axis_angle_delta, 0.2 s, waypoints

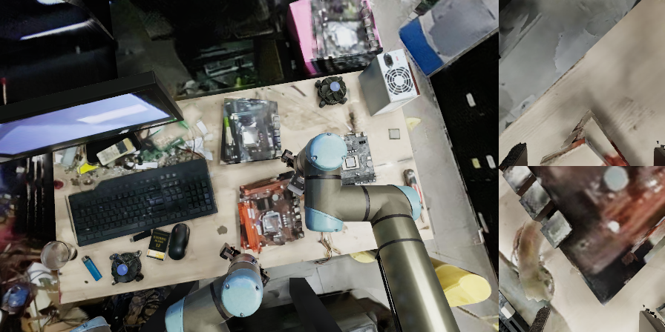R 596 -183 74, 0 0 -100, 50 87 0, 64. L 331 -18 76, 0 0 -100, 55 83 0, 88. Camera 505 -29 907, 12 0 -99, 0 -100 0

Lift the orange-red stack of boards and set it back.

right position: -0.6 1.4 0.0; rotation: 0.00 0.00 -1.00 3.5; gripper: 6.4
left position: 0.0 0.0 0.0; rotation: -0.84 0.44 -0.33 0.1
